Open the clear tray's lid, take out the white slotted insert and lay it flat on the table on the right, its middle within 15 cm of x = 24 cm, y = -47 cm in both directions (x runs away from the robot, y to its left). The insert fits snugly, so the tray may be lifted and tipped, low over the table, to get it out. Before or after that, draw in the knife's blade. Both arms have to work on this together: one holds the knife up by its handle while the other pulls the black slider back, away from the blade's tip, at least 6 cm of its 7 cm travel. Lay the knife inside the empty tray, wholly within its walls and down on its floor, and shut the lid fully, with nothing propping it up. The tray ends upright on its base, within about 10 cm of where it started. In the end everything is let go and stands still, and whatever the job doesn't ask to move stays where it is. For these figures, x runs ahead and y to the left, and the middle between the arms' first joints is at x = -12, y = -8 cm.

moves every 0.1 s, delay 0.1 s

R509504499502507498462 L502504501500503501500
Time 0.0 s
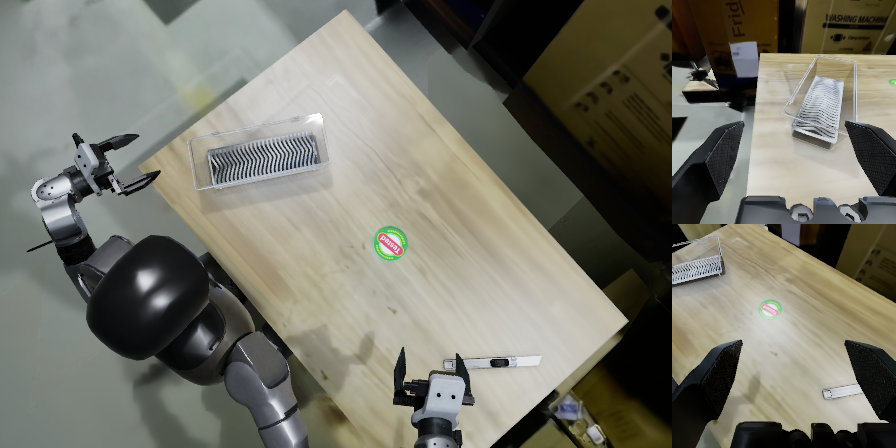C581 R538701232509558581599501487083e493690185 L412724324581526552555495417082e387731262

R518509499503514496462 L505508502500506501500
R523513498504519496477 L506511503500508502500
R523514499504519497495 L507511503501509503500e489492502
R523515496504520497500 L507511503501510503500e486490501
R522516495504520497500 L508510502501510501500
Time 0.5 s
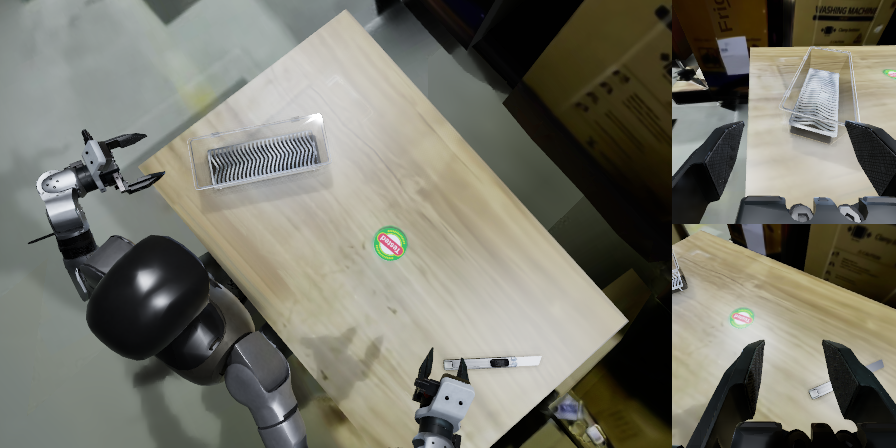C581 R547705231532552579593497464046e492695185 L414728325585529544547496412082e386730263

R521517494503520498500 L508509503501509500500
R520518494503519499500 L507509503501509501500
R518519492502519499500 L506511503501509503500e489490508
R517520491502520500500 L506511503501509503500e487488507
R514522492501520500500 L507509502501509501500
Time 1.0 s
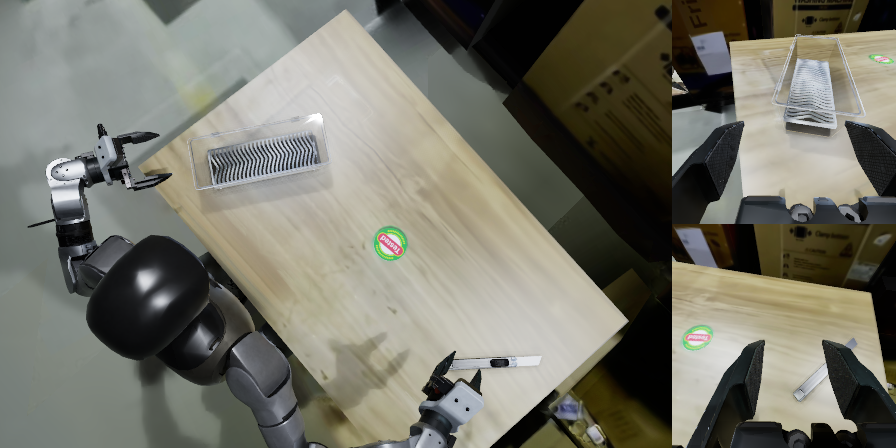C581 R557713227558546567576498436046e490705186 L417733326589532532535497406082e383728266

R512523492501519501500 L508508503501509500500
R509525492501519502500 L506509503501509501500
R507525492500519503500 L506510503501509503500e492491513
R503527493499519504500 L505511503501509503500e491489513
R501528494498519504500 L506509503501509501500
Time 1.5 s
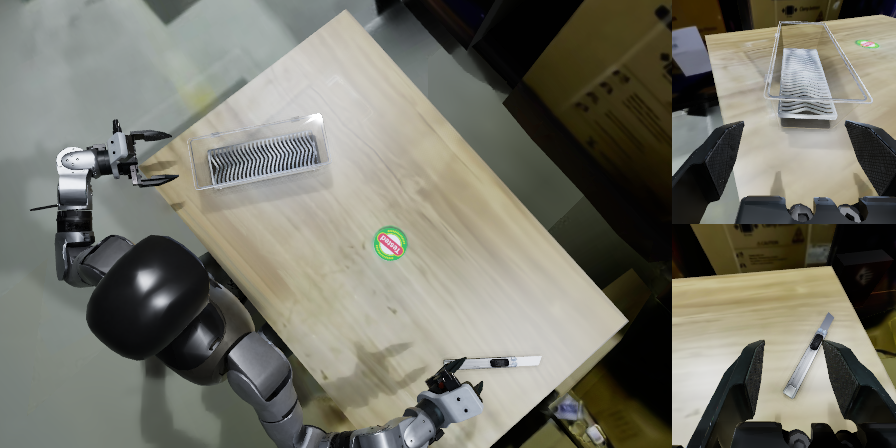C581 R562724222575546546551502414046e488715191 L420739326592535519521498402082e381726271

R497529496498518505500 L506509504501508500500
R495529497497518506500 L506508504502508501500
R491528498497516506500 L505509503502508502500e497491515
R490525500496514506500 L504508503501507502500e495489514
R490519502496511505500 L503504503501506500500
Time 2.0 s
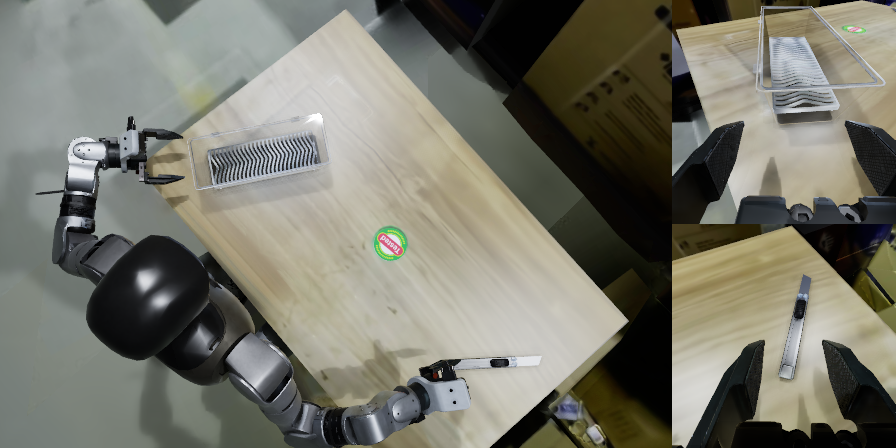C581 R560738218581555521523504403046e486725199 L423744327592538507509498400082e380724277

R491513504496507504500e496508509 L504502503501504499500
R492510504497505503500e496504504 L502500503502503500500
R493508507498503502500 L501500503501503500500e496492508
R494506506499502501500 L501500503502503501500e495490508
R495503506499501501500 L501498503
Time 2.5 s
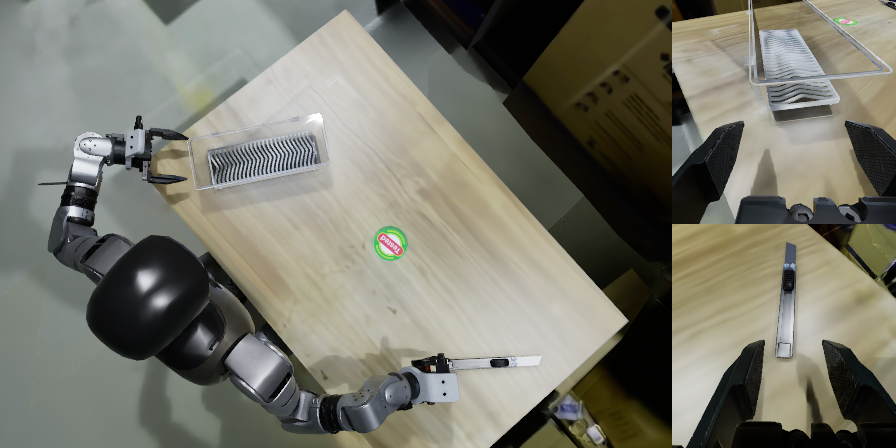C581 R557745217579561508509501400046e484729203 L424747327592539501502498400082e379722281

R496502507499501501500 L502497503
R496502507 L500496504501500499500
R497502506499500500500 L500496505
R497501506499500500500 L501496505502501499500e497492508
R498501506e499499498 L501496504e496490507
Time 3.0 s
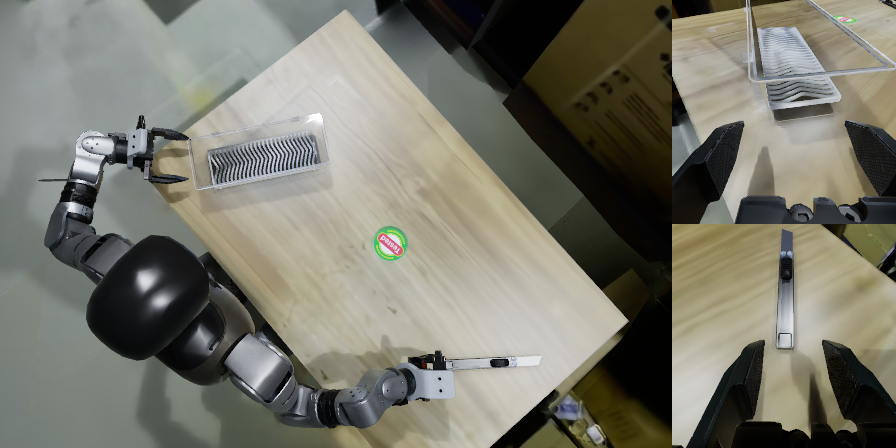C581 R555747218577563504505501400046e483731205 L424748327592539499500497400082e379720282

R498499506e499498496 L500496503
R500498508 L500496503
R501496506 L500494504
R501496506 L499494505
R501496506 L500494505
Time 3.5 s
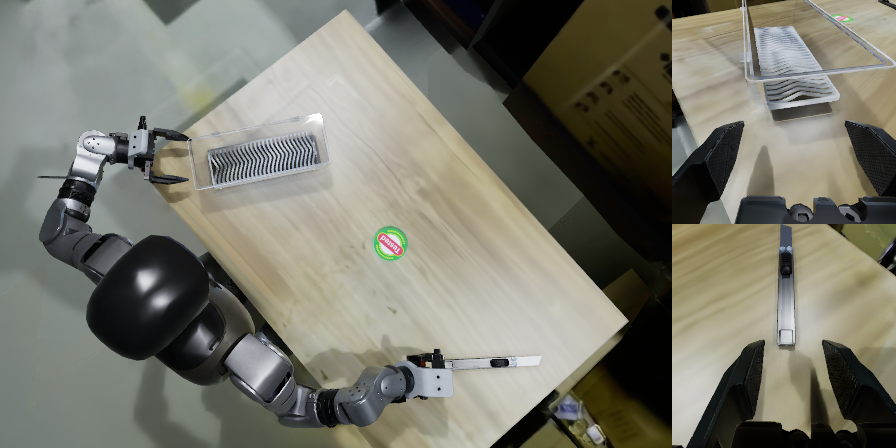C581 R554748218577564504504501400046e483731205 L424748327592539498499497400082e378718284

R501496505 L500494505
R501496505 L500494505
R501496505 L500494505
R501496505 L499494504
R500496505 L499496504
R500496505 L499497503
R501496505 L499497502
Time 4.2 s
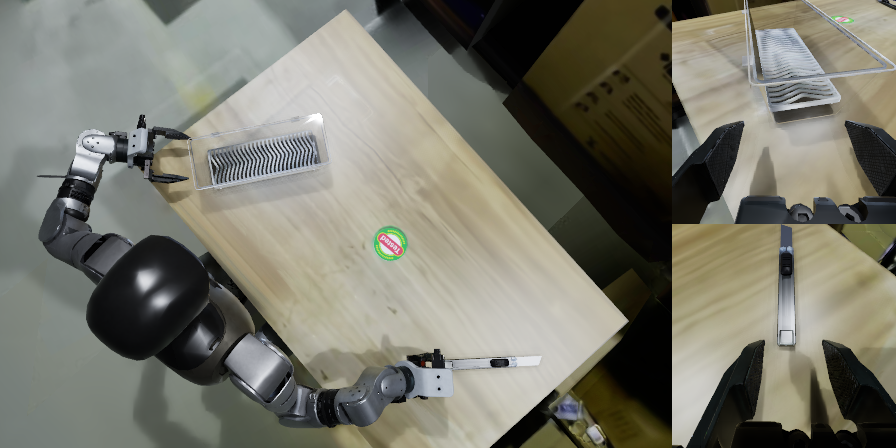C581 R554748218577564504504501400046e483731205 L424747328592538499499498400082e378718284

R501496505 L500497502
R501496505 L500497502
R500497505 L500497502
R500497505 L500497502
R501496505 L500497502
R501496505 L500497502
R500497505 L500497502
R500497505 L500497502
R501496505
R501496505
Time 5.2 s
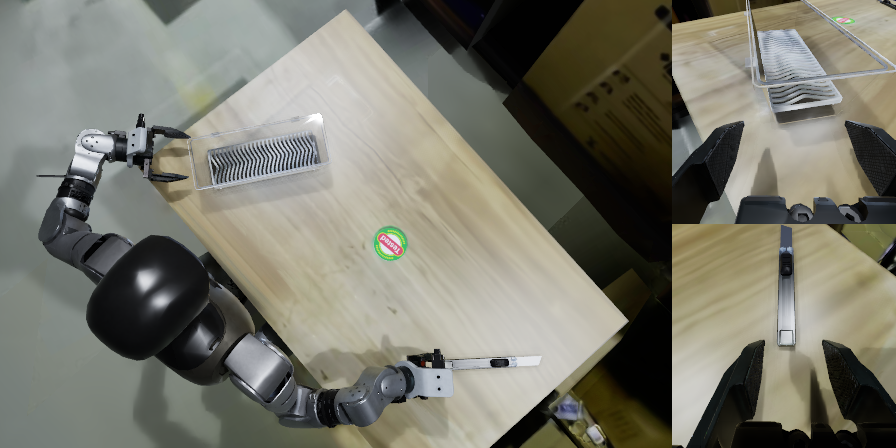C581 R554748218577564504504501400046e483731205 L424747328592538499500499400082e378718284

R500497505
R500497505
R502499505 L507504496
R504502505499499499500 L515508492
R505504504 L520510486
R506505503 L521512482498499501500
R506504505 L521508480499497501500
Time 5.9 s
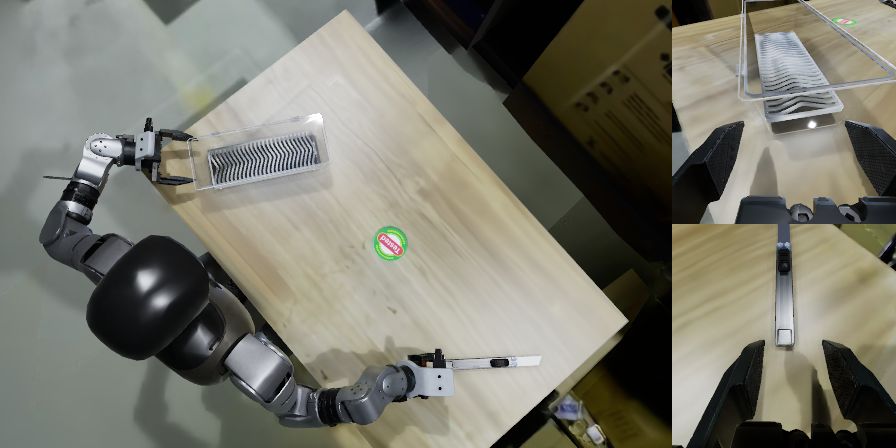C581 R555750218577564502503501400046e483731205 L429748326593538500501500400082e378719282

R506504504 L522505478499496501500
R506504503 L523502477500496500500
R506504503499498498500 L523501478500495500500
R506502504 L523502478500495500500
R505501504499498498500 L522502477500495500500
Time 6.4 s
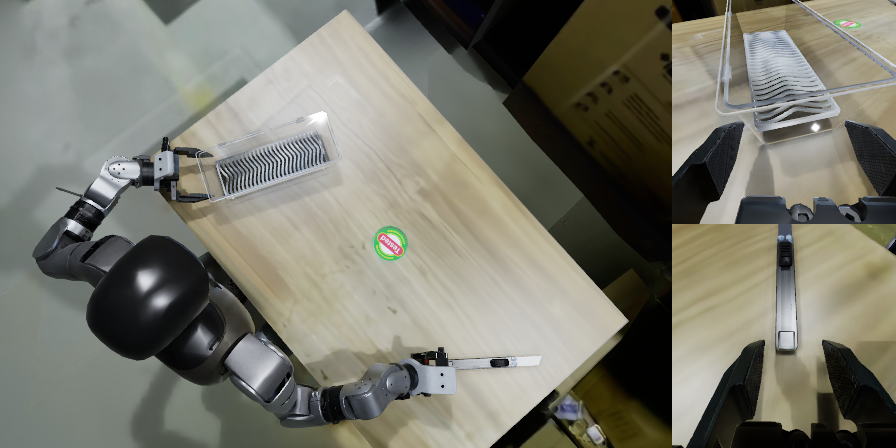C581 R557754218577564503503501400046e483731205 L438749318592538508508499400082e376719274

R504500503498498498500 L523502477500495500500
R504499504498498498500 L523502477500495500500
R503499504 L525502479499495501500
R503499503 L526502481499495501500
R503499504 L527502487499495501500
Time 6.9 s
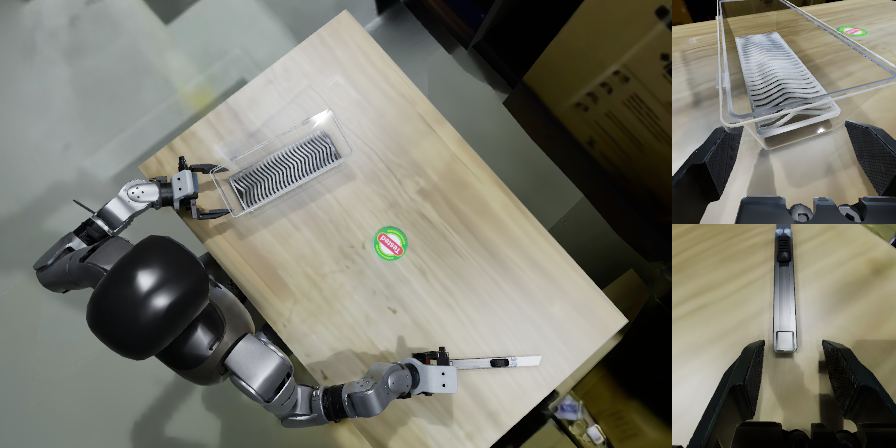C581 R558755218576564502502500400046e483731205 L448749310591538517518500402082e376721269

R503499504 L529502492499495500500
R503499504 L528502498499495500500
R503499504 L525503499499495500500
R503498504 L519503500499497501500
R503498504 L506501498
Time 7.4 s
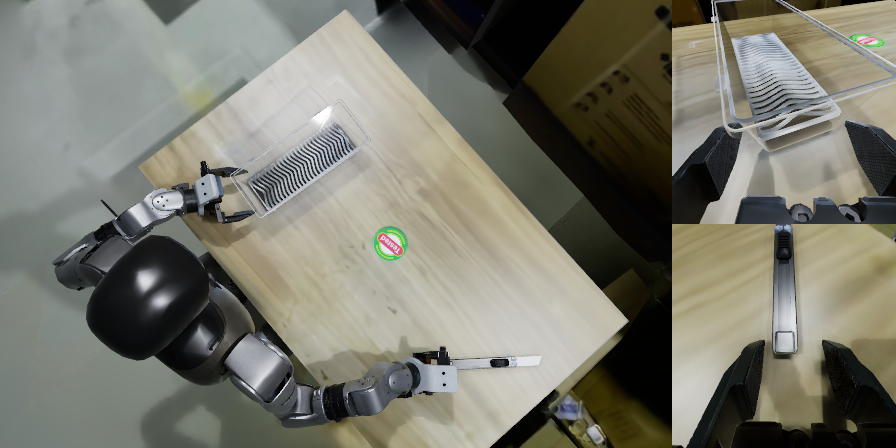C581 R558757218576564502502500400046e483731205 L459749310589538524526500404082e381726270

R503497504 L497500498
R502498504 L493498498
R502498504 L497496497
R501498504 L498497497
R501498504 L498497497
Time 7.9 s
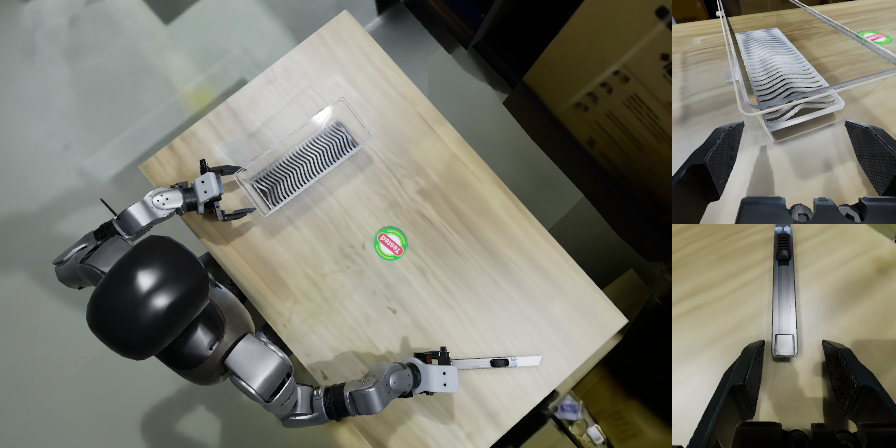C581 R559757218577564502502500400046e483731205 L457749312588539526528500404082e381726270

R501499504 L497497497
R501499504 L497497498
R501499504 L497497497
R500500504 L497497497
R500500504 L499498497
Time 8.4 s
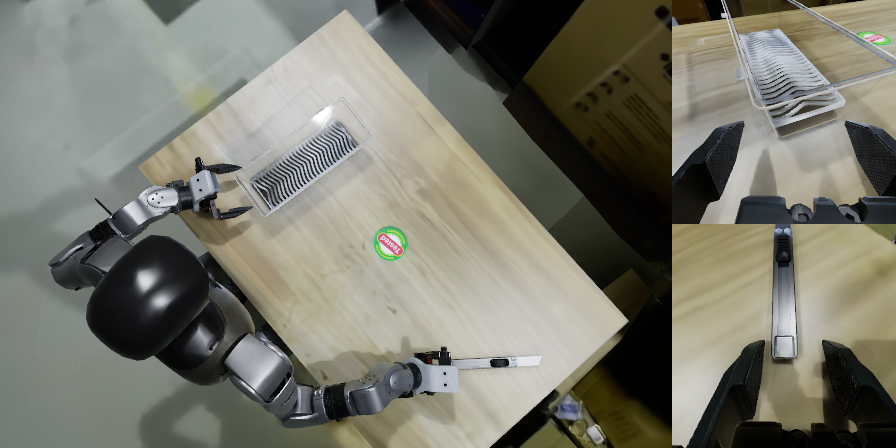C581 R560757218577563502502500400046e483731205 L455748312588539526528500404082e380725270

R500500504 L501498497
R499500504 L502499496
R499500504 L502500496
R499500504 L502500496
R499500504 L502500496
R499500504 L502500496
R499500504 L502500496
R499500504 L502500496
R499500504 L501500497
R499500503 L501500498
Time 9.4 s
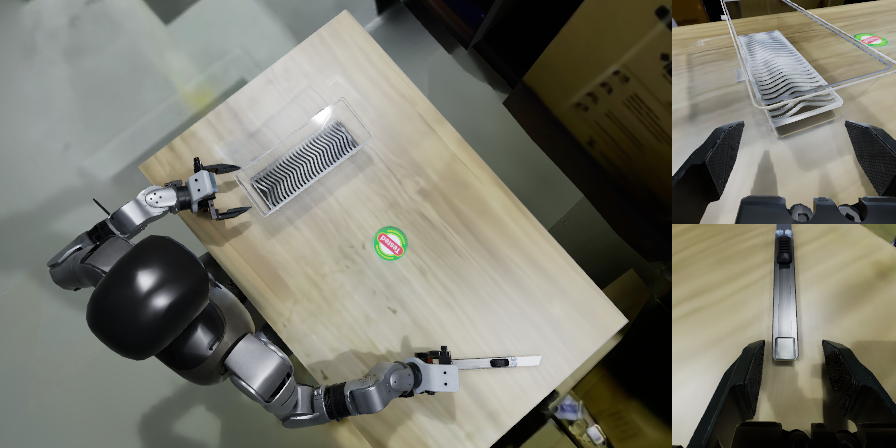C581 R560757218578563502503499400045e483731205 L455748312589539525527500404082e379724270

R499500502
hold
hold
hold
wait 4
R500501501501500500460 L493491497500500500460
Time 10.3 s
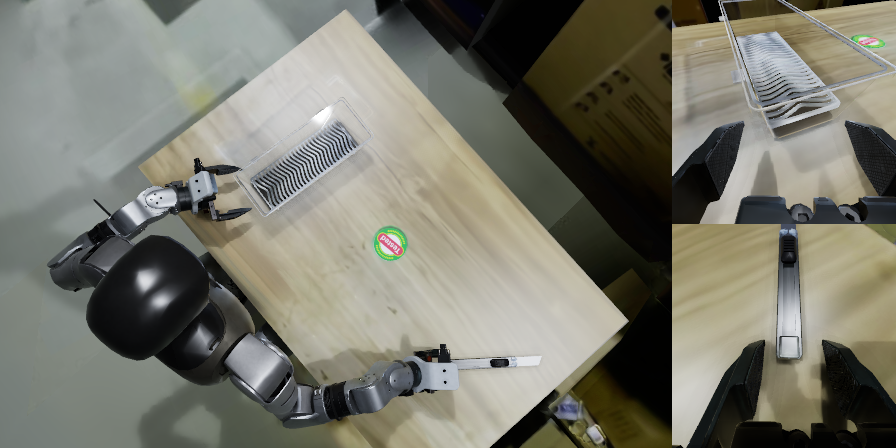C581 R560757219578563502504499400045e483731205 L455747311589538524527499404082e379724269

R500503502501500500460 L486481494500500500460
R500502500500501500470 L488469497500500499460
R500502499500501500479 L494463500501500499479
R500502499500501500479 L500462501501501499491
R500502499500501500479 L502463501502502499500
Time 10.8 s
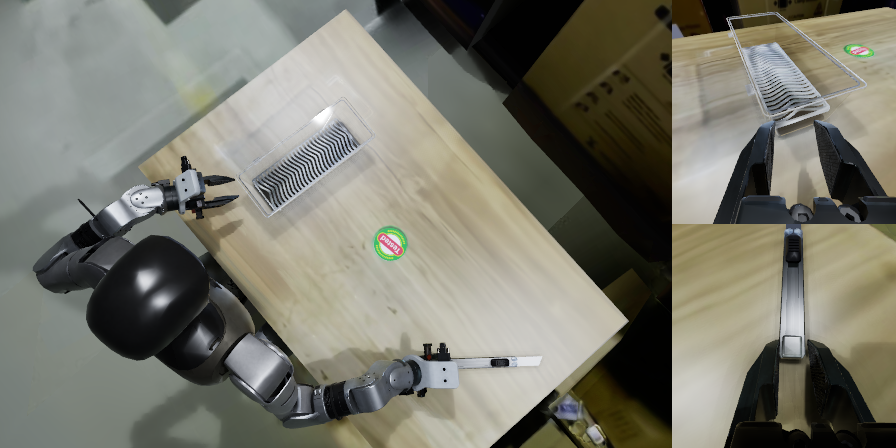C581 R560757220578563504505500400021e483731205 L452738310589539524527500404030e376720269

R499488504 L507470501503505499500
R498474508 L512476501505507498500e499491526
R497464516500497498490 L514483501505509498500e500491526
R499458520500493494490 L515486501505509498500
R498465525499487491490 L516488501505508498500
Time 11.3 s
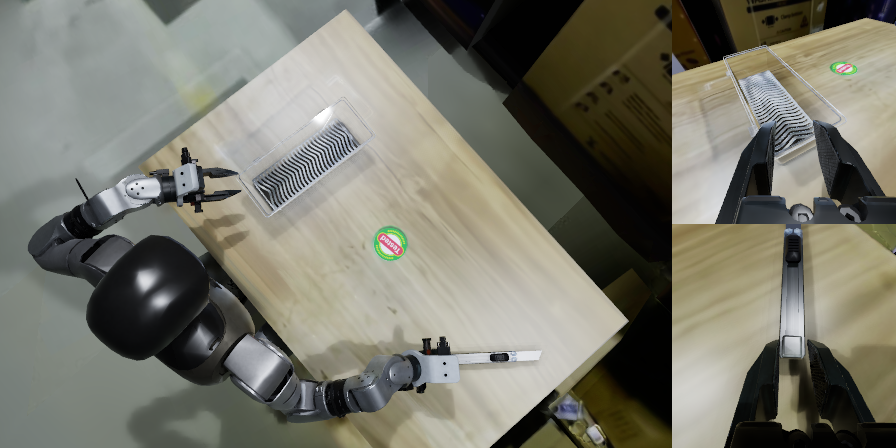C581 R558751224577564505508498400021e485731207 L456726310592535518516507402029e375717279

R496472528498483490490 L516490500506508499500
R495478530498480489490 L514492500506508500500
R496479533498479488490 L513493502506508501500
R497480532498480488490 L513493502507508501500e506488523
R497479532498480487490 L513493502508508502500e507487523
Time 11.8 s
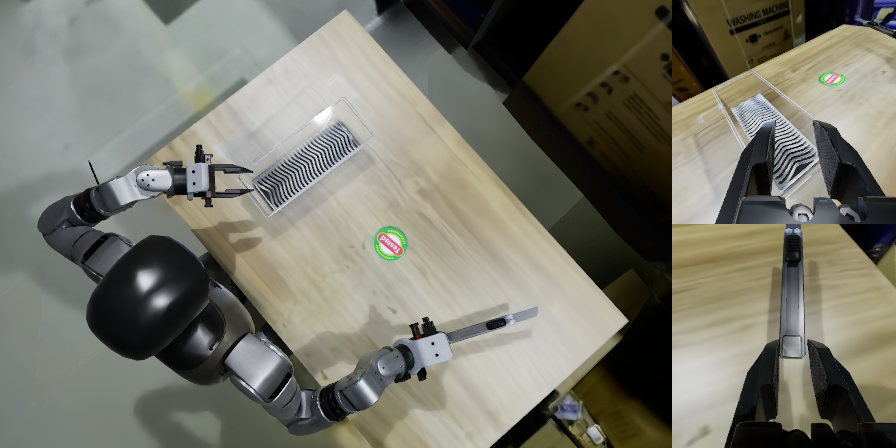C581 R555743235579556523533491406021e486728202 L464721308595532507502517401029e379716288

R497480531499480487490 L513493502508507501500
R497480530499480487490 L513492503507507500500
R496479530498480487490 L512494503508507502500
R495479530498480488490 L512494504509507502500
R494480530498480488490 L511495504509506503500
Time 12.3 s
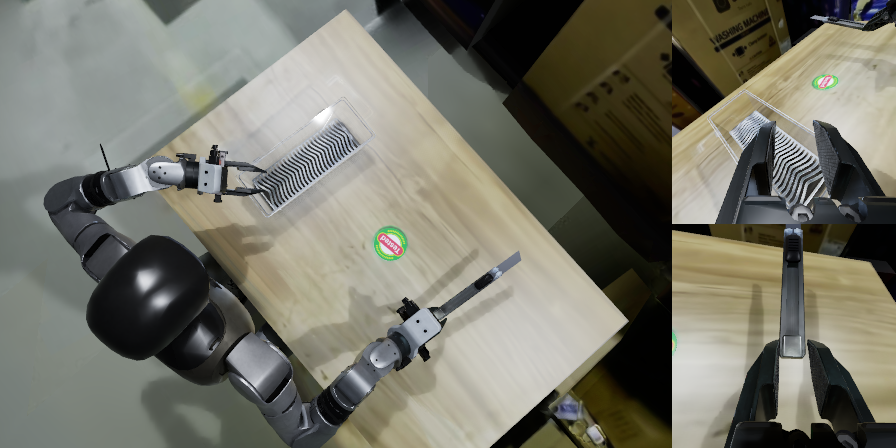C581 R551737248575548546560481422021e487724197 L470717307595532498488529405029e383712297

R493481529499480488490 L510496505509505503500
R491482528499480487490 L510496505510505503500
R491481528499480487490 L510497506510505503500e510487514
R490482528499480487490 L509498507510505504500e510487514
R489482527498480488490 L509497507510505504500
